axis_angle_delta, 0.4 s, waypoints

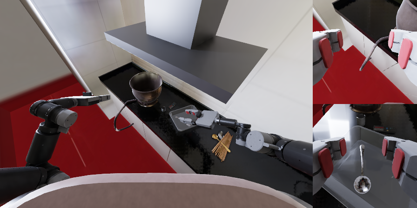R 597 -229 82, 53 64 -56, 77 -64 1, 85. L 620 424 291, 75 2 -66, -1 -100 -4, 106. Base. Camera 79 -1 863, 64 1 -77, 1 -100 -1

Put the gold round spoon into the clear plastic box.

right position: -0.4 0.4 0.5; rotation: 0.44 0.53 0.72 0.8
left position: 0.0 0.0 -0.1; gripper: 10.5
base: 0.0 0.0 0.0
